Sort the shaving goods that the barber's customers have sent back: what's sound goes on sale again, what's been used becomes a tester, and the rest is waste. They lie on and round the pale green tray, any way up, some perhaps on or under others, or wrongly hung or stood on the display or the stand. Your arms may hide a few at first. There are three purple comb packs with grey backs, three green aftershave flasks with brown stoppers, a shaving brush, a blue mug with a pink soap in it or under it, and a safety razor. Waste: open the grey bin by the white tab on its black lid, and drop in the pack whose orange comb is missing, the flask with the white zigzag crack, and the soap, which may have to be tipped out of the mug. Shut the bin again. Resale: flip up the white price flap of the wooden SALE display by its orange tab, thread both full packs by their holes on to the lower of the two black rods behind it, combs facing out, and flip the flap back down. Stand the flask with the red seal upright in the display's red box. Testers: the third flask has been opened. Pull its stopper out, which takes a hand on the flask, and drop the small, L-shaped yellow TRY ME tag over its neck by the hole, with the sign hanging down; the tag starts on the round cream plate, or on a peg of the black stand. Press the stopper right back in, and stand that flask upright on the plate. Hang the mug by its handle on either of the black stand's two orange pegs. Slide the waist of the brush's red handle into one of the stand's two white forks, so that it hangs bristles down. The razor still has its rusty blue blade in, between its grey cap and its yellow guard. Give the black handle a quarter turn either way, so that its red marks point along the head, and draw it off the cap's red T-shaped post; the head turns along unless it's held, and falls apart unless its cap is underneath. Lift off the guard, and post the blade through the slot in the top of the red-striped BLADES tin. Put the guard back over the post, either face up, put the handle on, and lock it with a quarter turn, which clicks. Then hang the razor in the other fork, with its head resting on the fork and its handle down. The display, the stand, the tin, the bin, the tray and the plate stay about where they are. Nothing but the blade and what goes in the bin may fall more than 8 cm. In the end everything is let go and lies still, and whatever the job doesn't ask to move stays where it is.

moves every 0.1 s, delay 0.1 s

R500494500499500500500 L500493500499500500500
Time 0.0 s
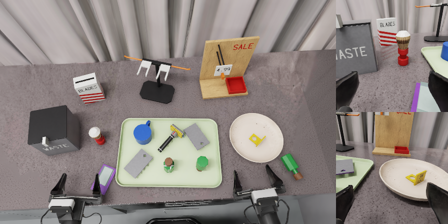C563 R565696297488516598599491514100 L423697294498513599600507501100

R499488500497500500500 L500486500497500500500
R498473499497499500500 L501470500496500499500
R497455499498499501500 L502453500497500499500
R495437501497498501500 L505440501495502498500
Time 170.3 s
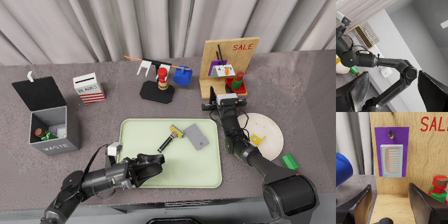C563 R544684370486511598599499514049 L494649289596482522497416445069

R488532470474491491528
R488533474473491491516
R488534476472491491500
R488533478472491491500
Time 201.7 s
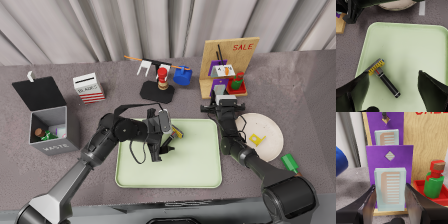C563 R544689370493517598600504506038 L497679318556581520515514402069

R498455498516498496490
R498458498516498496490
R499465498513498497490
R500476498509499498490
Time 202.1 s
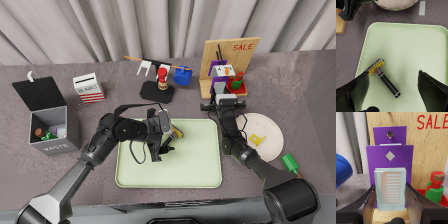C563 R543681370491508599600501509038 L497679318556581520515514402069

R501488499505500499490
R501496500
hold
hold
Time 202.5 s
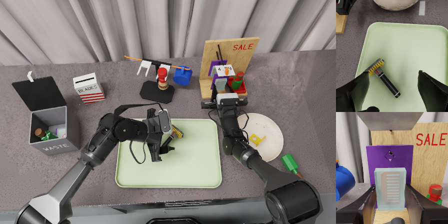C563 R543677370491503600600500509038 L497679318556581520515514402069

R500502500
R500502500
R500502500
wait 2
R500502503
R500502506
R500502508
R501503509
R500504507
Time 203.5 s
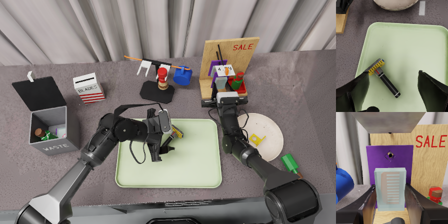C563 R544676371492502600600500508038 L497679318556581520515514402069

R499504504
R499505502
R499505502
R499505502
R499505501
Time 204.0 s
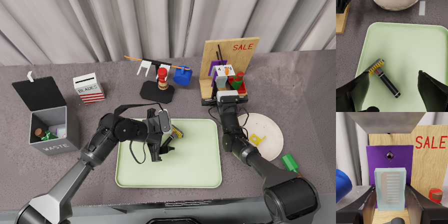C563 R544676372492502600600499508038 L497679318556581520515514402069

R499504501
R499503501
R499502500
hold
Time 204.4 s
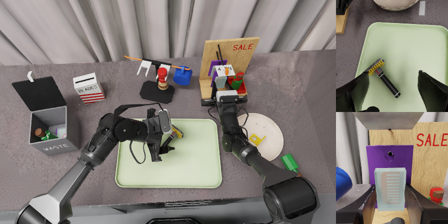C563 R543678372491503600600499509038 L497679318556581520515514402069

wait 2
R500500501
R500500502
R500500503
R500499504
R500499504
R501499504
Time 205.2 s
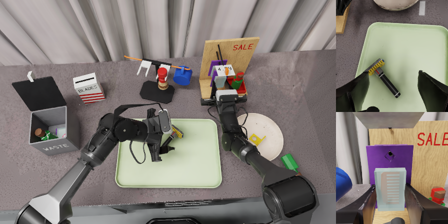C563 R543677373491503600600499509038 L497679318556581520515514402069

R501499504
R501499504
R501500504
R500500504
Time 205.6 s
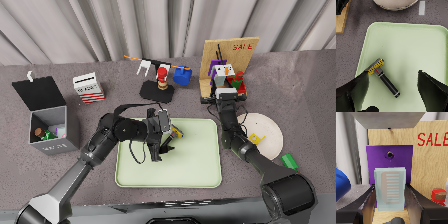C563 R543677374491503600600499509038 L497679318556581520515514402069

R501500503
hold
hold
hold
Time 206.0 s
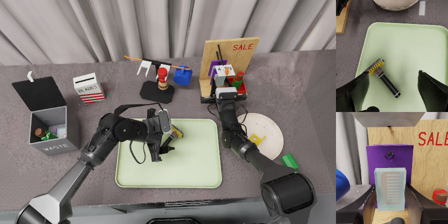C563 R543678375491503600600499509038 L497679318556581520515514402069

hold
R500500502
R499501504
R499501506
R499500507
R500500508
R500501508
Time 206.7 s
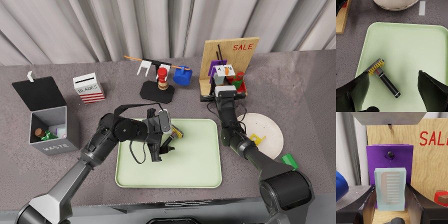C563 R543678377491503600600499509038 L497679318556581520515514402069

R501500505
R500500502
R500499500500500500514
R500499500500500500513
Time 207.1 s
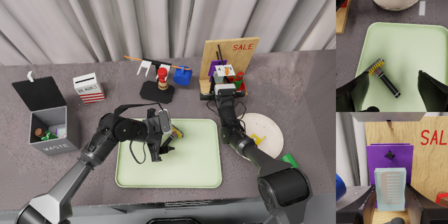C563 R543679379491504600600499509041 L497679318556581520515514402069

R500499500500500500508
hold
hold
hold
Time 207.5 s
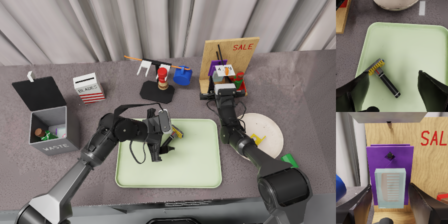C563 R543678379491503600600499509049 L497679318556581520515514402069

hold
hold
hold
hold
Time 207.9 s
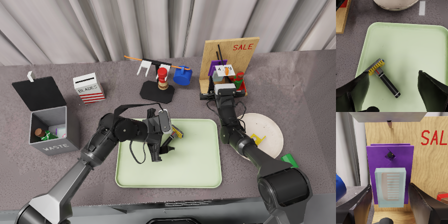C563 R543679379491504600600499509049 L497679318556581520515514402069

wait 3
R500500488 L490496505500495499500
R500501476 L479492510500490498500
R499504468497498500500 L469487514500486498500
R499505466496498500500 L463483515501484497500
R497506469495497500500 L465483513501485497500
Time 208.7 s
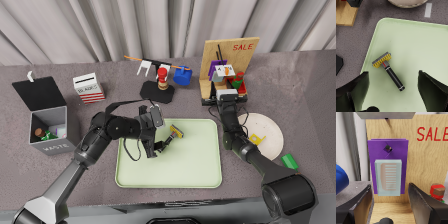C563 R544680373491506599600499509049 L491677322554580526526513404069

R500503469491496500500 L464484513501485497464
R503498468488495500500 L463485514501484497464
R504495468487495500500 L463485514501484497478
R508491473486496500473 L463485515501484497500
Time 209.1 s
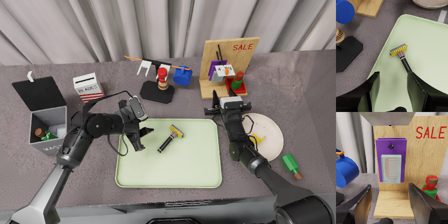C563 R545677362486514598599500514049 L478672327551578536543513411036

R510490477485497499473 L462485515501483497500
R511490481484497499486 L463484515502484497500
R509485487484498500500 L463482516503483497500
R508483491483499500500 L462480516503483497500
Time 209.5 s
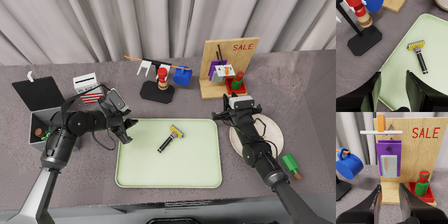C563 R548671354483527595598501518023 L466668332546576545559512420034

R507484494483500500500 L463481516503484497500
R504482497483502499500 L463481516503484497500
R502480499482503499500 L462481517503483497500
R501479501482503499500 L463481516503483497500
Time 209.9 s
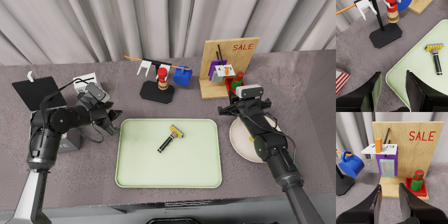C563 R551661352484541590598501517023 L453663337539574554573511433034

R496482506483503499500 L462481516503483497500
R491487511483503499500 L461482517503483497500
R490490514483503499500 L461483517503483497500
R489496515484503499500 L460485519503483497500
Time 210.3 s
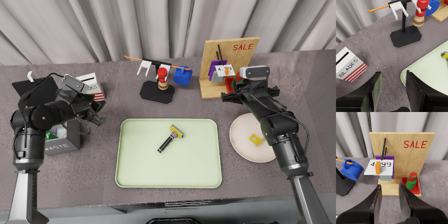C563 R551648353488553584599501513023 L440656341530572563585510448034

R489502515485503498500 L460487519502483497500
R489507514486503498500 L460488519502483498500
R489509515488502498500 L459487519503483497500
R488509515490502499500 L458486518503482497500
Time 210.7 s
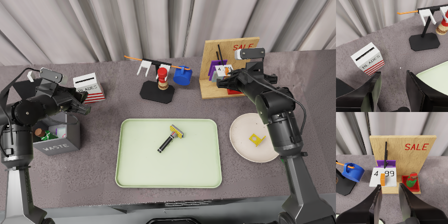C563 R548643357492562578600500510023 L428652345520570569593507465034

R488509515492502499500 L459486517503483497500
R491510510493501499500 L458486516504482498500
R495511505495500499500 L457486515504482498500
R496512502495500499500 L459486514504483498500
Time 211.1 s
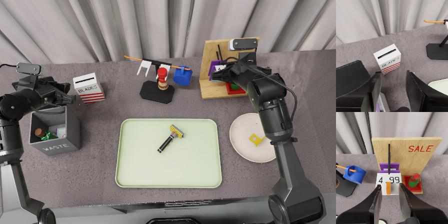C563 R545643361494566575600500508023 L415648349510568573599504483034

R497511501496500499500 L459485512505483498500
R497511501496500499500 L461486510505483499500
R497511501496500499500 L464487508505485499500
R498509501497500499500 L470488507505487500500
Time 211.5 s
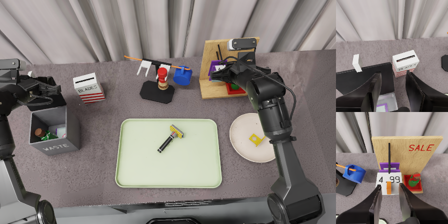C563 R545644361494567574600499508023 L401644351497566575600500503034

R498506501 L474490507505489500500
R499502500 L478492506505491501500
L479492506505492502500
L481492507506493502500
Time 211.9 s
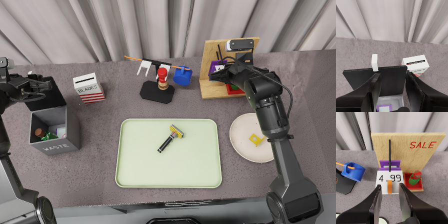C563 R545645362495568573600499508023 L396644351492566575599498512034

L482491507506493502500
L483490508506494503500
L483491507506494503500
L482490507506494503500
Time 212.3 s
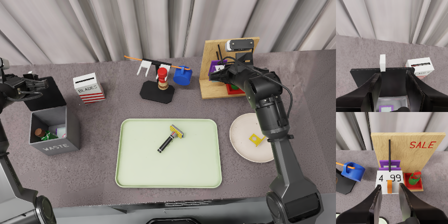C563 R545645362495568573600499508023 L393644351489565575599497517034

L485489507506495503500
L489490506505496503500
L491490506505497504500
L492490505505498504500
